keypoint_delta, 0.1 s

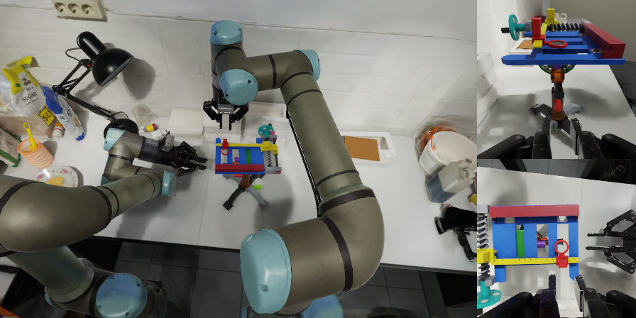R -29 676 587, -4 100 -1, -100 -4 -2, 24. L -114 849 547, 87 49 3, 3 1 -100, 25. Camera 1053, 1 83 56, 100 -2 0

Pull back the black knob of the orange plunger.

R500500500496500500505500500 L500500500501500494501500503
